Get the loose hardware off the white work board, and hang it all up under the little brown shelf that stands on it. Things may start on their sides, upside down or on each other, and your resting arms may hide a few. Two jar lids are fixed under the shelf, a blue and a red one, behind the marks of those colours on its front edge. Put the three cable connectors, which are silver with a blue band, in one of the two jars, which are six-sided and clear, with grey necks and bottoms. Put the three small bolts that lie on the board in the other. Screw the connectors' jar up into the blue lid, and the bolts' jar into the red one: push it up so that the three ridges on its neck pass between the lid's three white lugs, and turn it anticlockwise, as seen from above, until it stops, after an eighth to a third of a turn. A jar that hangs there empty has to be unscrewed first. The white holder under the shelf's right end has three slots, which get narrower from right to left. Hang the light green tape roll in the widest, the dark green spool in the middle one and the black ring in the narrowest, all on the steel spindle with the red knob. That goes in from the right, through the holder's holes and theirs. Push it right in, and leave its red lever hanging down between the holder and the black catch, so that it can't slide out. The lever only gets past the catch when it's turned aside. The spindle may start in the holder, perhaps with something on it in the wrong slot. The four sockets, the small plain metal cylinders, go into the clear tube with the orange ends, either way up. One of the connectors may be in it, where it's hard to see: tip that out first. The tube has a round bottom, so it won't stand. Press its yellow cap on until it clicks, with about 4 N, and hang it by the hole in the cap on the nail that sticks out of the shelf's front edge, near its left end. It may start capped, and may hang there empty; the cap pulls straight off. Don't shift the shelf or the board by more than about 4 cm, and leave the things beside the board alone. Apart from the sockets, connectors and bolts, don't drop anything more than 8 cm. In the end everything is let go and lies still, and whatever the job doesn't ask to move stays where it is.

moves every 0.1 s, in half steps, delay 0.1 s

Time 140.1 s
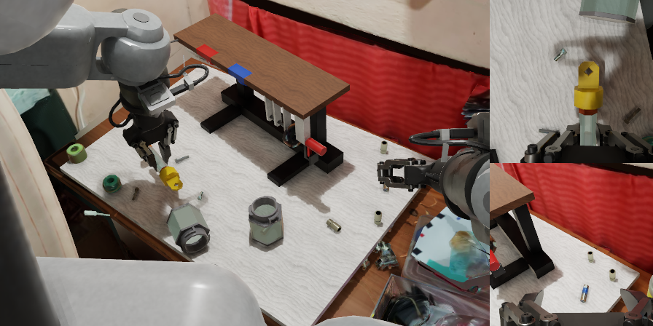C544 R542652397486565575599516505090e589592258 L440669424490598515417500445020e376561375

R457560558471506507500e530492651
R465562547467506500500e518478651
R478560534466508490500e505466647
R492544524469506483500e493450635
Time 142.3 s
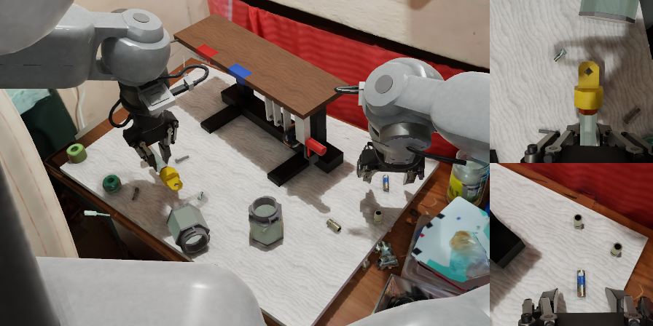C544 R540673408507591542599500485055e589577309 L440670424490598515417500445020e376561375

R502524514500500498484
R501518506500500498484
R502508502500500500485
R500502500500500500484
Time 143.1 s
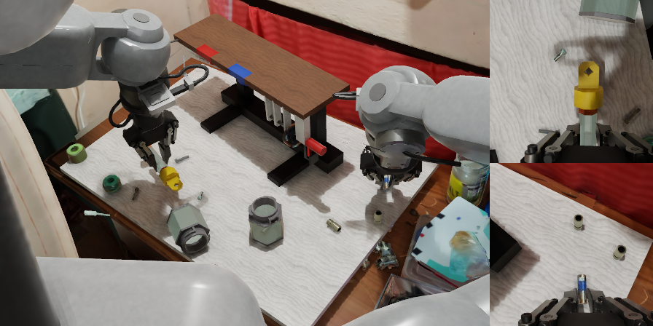C544 R540677410508590542599499484010e588576312 L440670424490598515417500445020e376561375

R500502500500500500492
R500502500500500500493
R500502498500500500495
R500502498
R500466498
R500432498
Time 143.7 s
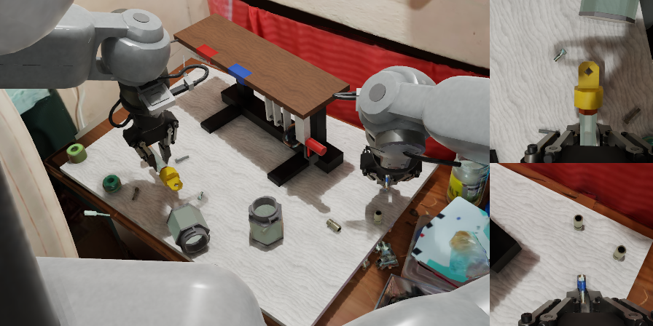C544 R541676409508591541599498484010e588576311 L440670424490598515417500445020e376561375

R499440508
R500472510
hold
hold
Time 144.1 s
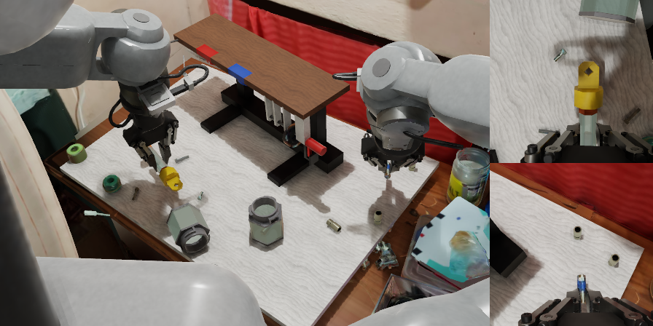C544 R541669410508590542599499484010e589574309 L440670424490598515417500445020e376561375

hold
R496496503500498500492e500498498
R489490508506492501492e501494492
R474482515513482502492e503488483
R463480510515472504492e504484477
R452476502515464504492e505482471
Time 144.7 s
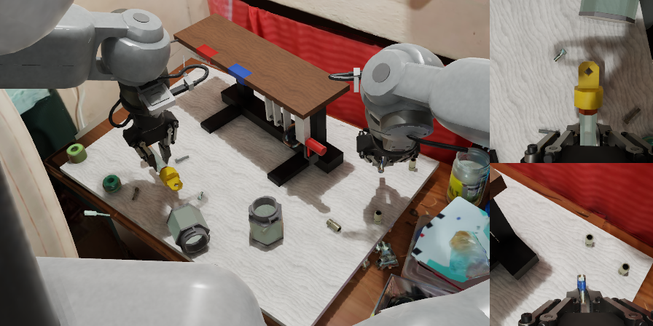C544 R535666413500587549600501497010e589572307 L440670424490598515417500445020e376561375

R444476491513460504492e504482467
R435478479513458504492e504484465
R435484465509458503492e504486465
R437490450504458501492e504488465
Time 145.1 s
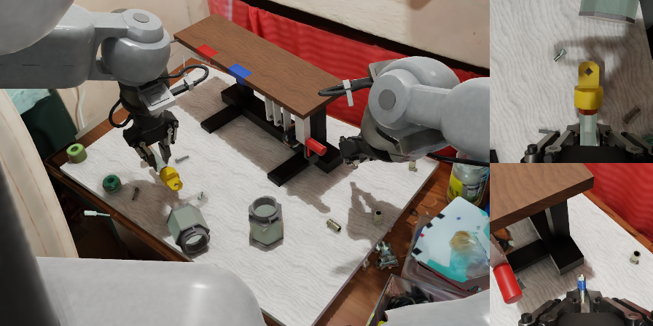C544 R522662409482583553596503528010e590569301 L440670424490598515417500445020e376561375

R442494447502460502492e504490467
R452498445500468502492e503494469
R466500455500476502492e502496475
R478500469500484500492e501498484
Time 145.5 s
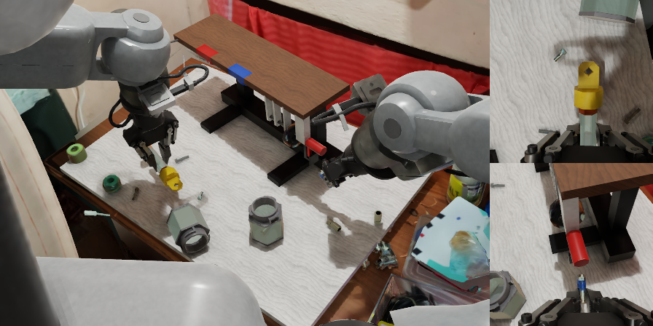C544 R512661398469582548586503551010e590568296 L440670424490598515417500445020e376561375

R494500487e501500494
R497500496
hold
hold
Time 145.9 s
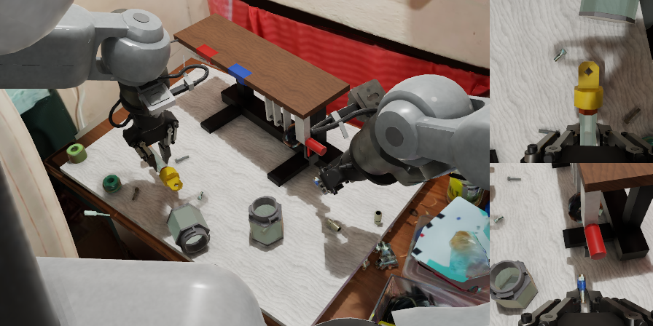C544 R511661397468582547585503553010e590567295 L440670424490598515417500445020e376561375

hold
R496498501500498500492e498498502
R487490506504490497492e496488511
R476480516508478490492e488474524
R463472523512466486492e480460538
R449470521513456482492e472450549
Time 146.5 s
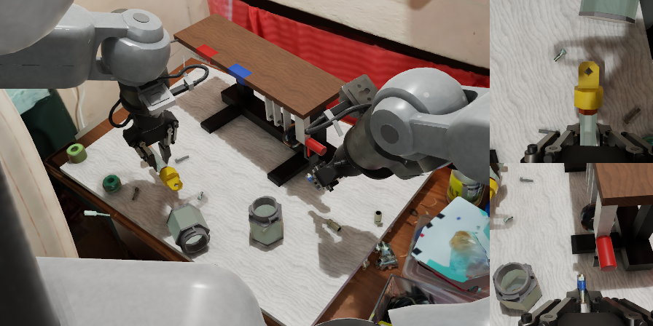C544 R507658399465581546576496565010e588563299 L440670424490598515417500445020e376561375

R439472513512448478492e464444559
R433478501509440472492e455438567
R432488492506432466492e446438574
R436496481503428461492e437440580
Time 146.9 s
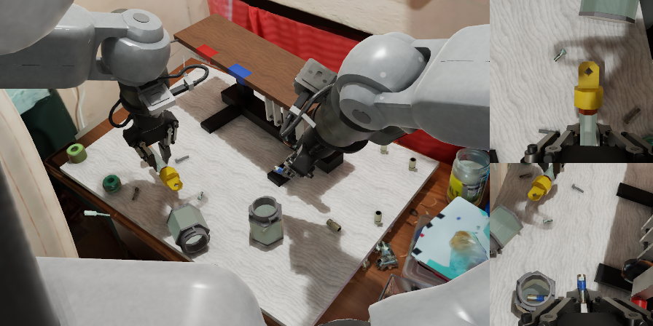C544 R494653399462585536540480589010e580552311 L440670424490598515417500445020e376561375

R447506473499430458492e428442579
R458510469496430454492e422448578
R473514470496432452492e418454577
R485512474495438450492e417462571
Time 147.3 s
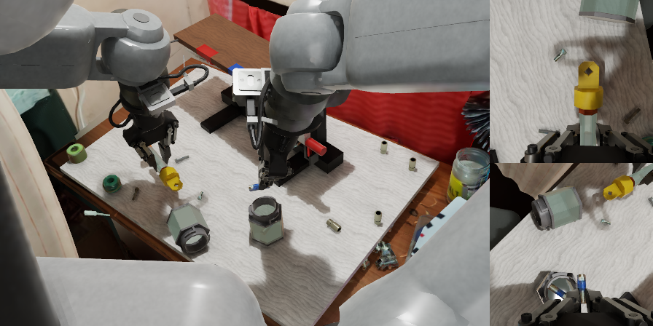C544 R488655393475595520491477597010e568543324 L440670424490598515417500445020e376561375

R497508480495444450492e418470565
R498500490496450454492e420476556
R502496498497460460492e429482547
R502494502500468467492e439488537
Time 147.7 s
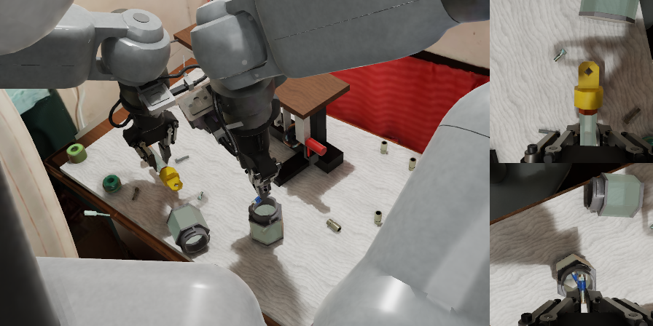C544 R489655390506599512447493585010e553537336 L440670424490598515417500445020e376561375

R501494504500476476492e454492526
R496494503499486484492e471496517
R494498503501496494492e486500511
R494500501
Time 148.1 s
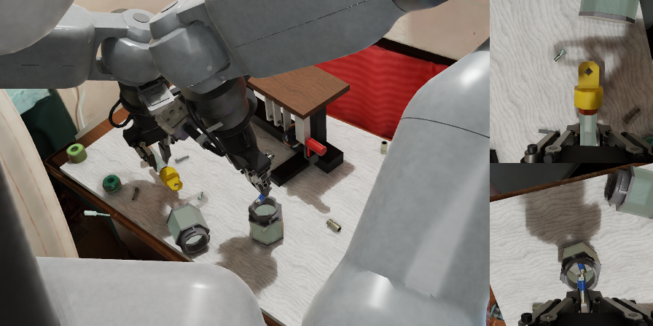C544 R490654390517598514438500579010e546536340 L440670424490598515417500445020e376561375

hold
hold
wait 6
R500510500
R500518498
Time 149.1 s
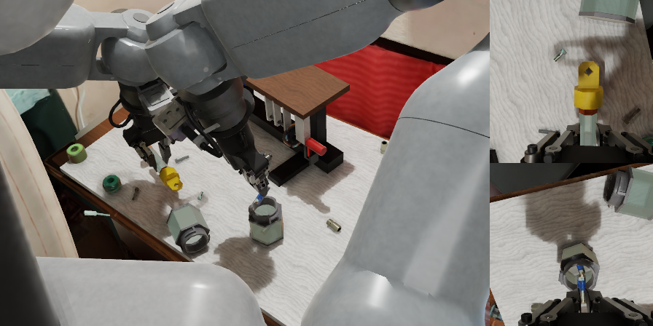C544 R489655390517598514438499579010e545536341 L440670424490598515417500445020e376561375

R503524495
R505526495
R506526497e483494505
R504526497e478490504
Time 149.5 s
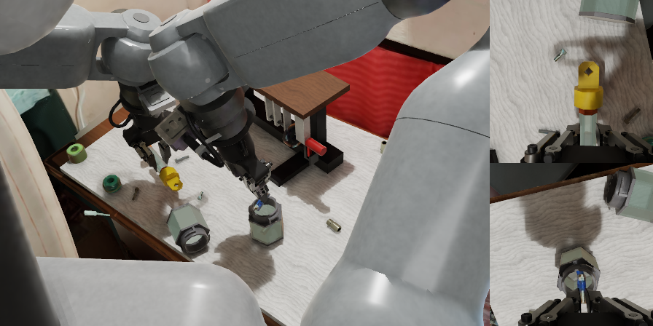C544 R489659390516598514438499579010e544537342 L440670424490598515417500445020e376561375

R506514497500498498514
R506504497500498498511
R504500497500500498508
hold
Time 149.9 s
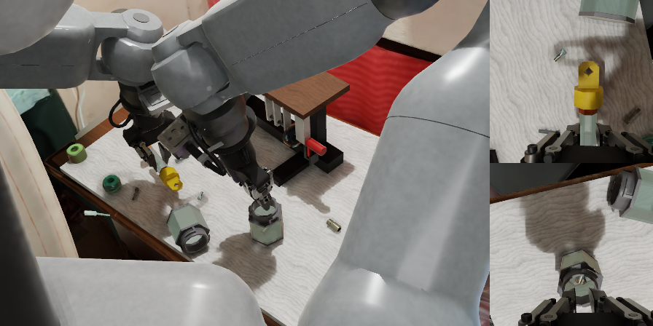C544 R489661390517598514438499578019e542536342 L440670424490598515417500445020e376561375

R504472499
R504444499e496462464
R499454506e495468470
R505482507
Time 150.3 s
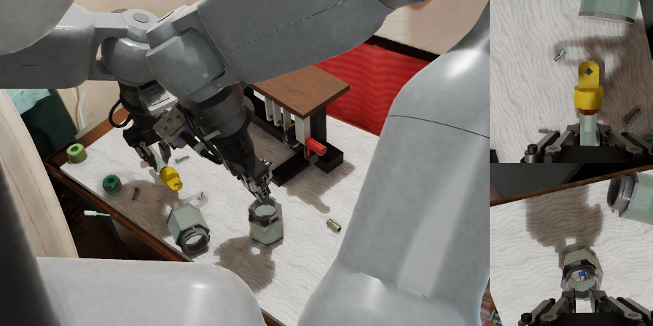C544 R489654390517598514438499578019e542533340 L440670424490598515417500445020e376561375

R506500499
R504500497
R504500497
R504500497
R504500497
R504500497
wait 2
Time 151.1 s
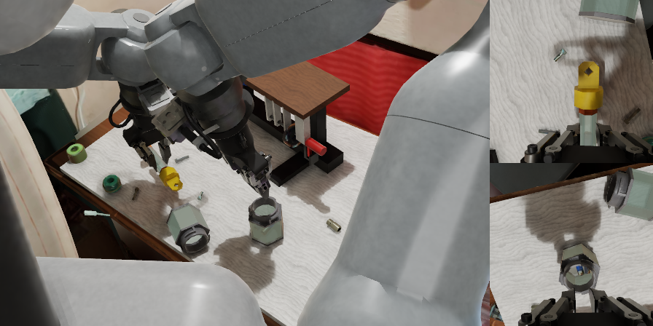C544 R489654390517597514438500578019e542532338 L440670424490598515417500445020e375560374

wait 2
L504482501499504492490e482492491
L517430503501512473490e441470466
L533362504506520452490e397450433
L547316490510526439490e379448409
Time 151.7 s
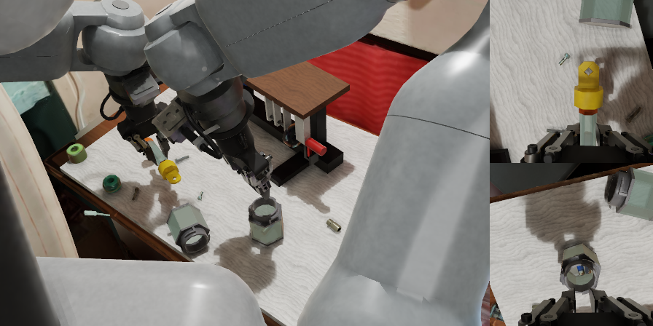C544 R489654390517597514438500578019e541532338 L444657424510598515414516452020e366557368

L548318471512528441490e389464408
L533370468509520460490e426482434
L513444482505508485490e471494473
L503490493
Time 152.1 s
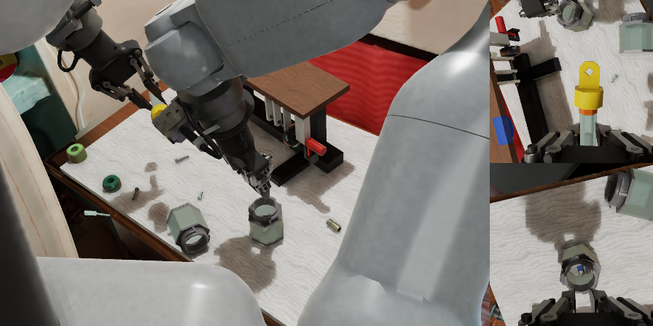C544 R489654390517597514438500578019e541532338 L451631419540590517417543466020e350551356

hold
hold
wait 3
L510510490495500495490e498508502
L535540455479500481490e489528508
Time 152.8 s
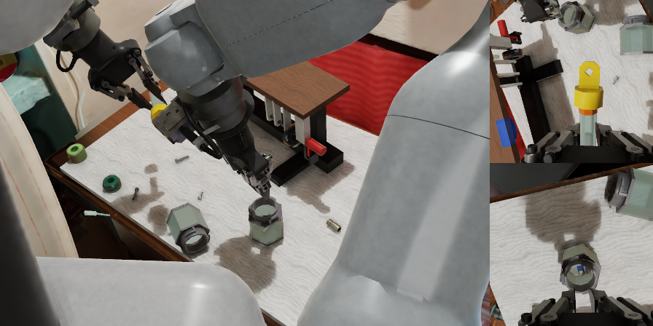C544 R489654390517597514438500578019e542532338 L452631419541590516417545466020e348554356

L561574406457498463490e480554514
L579588371442492449490e470578513
L587580355429482441490e465594508
L583558360420470437490e462602501
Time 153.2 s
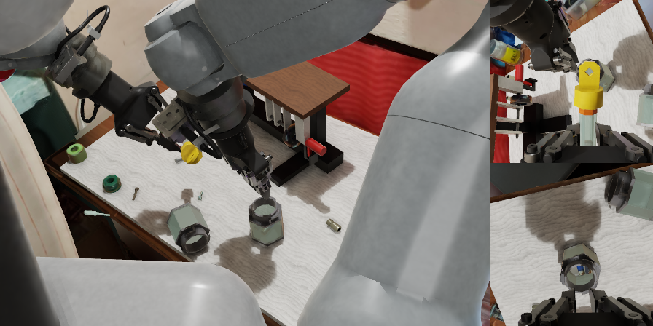C544 R489654390517597514438500578019e542532338 L469644396571569489439553441020e343566357

L566538389418458439490e459602489
L543528421420448447490e460596479
L522528453424446458490e463584472
L502534475434450469490e471568471
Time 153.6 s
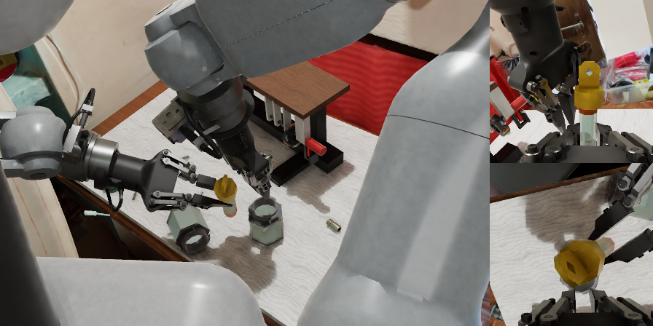C544 R489654390517597514438500578019e542532338 L480649381596528494487523404020e336584354

L492536489450458480490e477550474
L490528492468474491490e487528482
L497510492487492496490e495510493
hold
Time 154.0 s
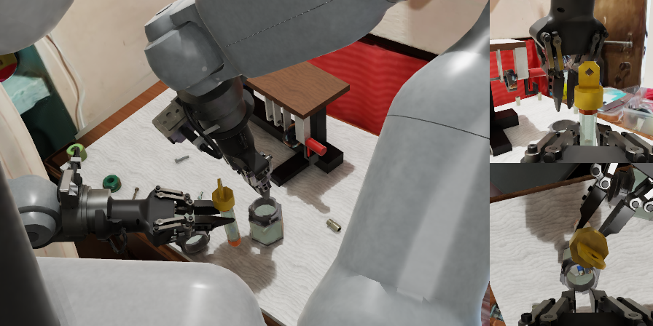C544 R489654390517597514438500578019e542532338 L478654380598520508508500400020e332592350

hold
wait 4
R495490497494508513500
R490478492490516524500
R487470498491522528500
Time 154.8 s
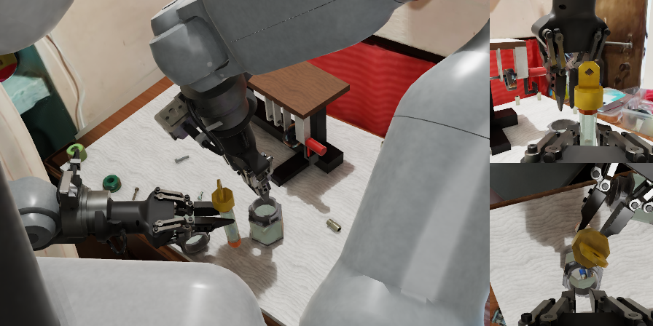C544 R489653388510599509442499581019e546533337 L478654380598519508508499400020e332592350

R485468496491522530500
R485470496491522530500
R487472496491524528500e547514469
R484472493491522528500e542514470
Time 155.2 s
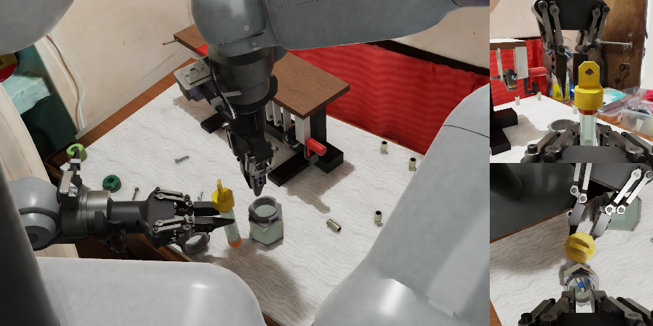C544 R485647386491600501456495590019e557537331 L478654380598519508508499400020e332592350

R487472494491522528500
R487476494491522530500
R484478493491522530500
R484478489489522528500
